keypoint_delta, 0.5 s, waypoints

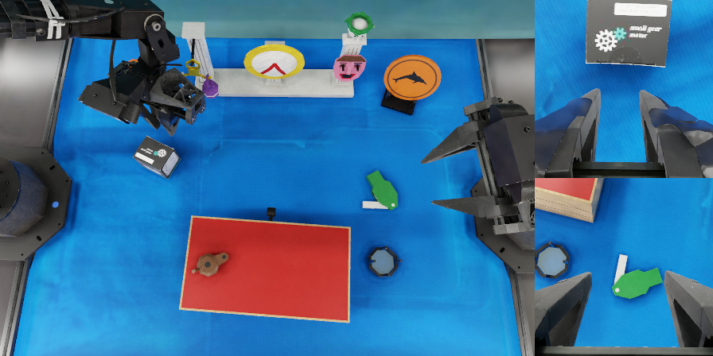R 221 473 137, -59 81 1, -15 -11 98, 50. L -186 608 274, -12 93 -35, -91 4 42, 26. Camera 687, -1 96 28, 100 1 0

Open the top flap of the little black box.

R500506501502503495500502503 L498499499502500497494500500
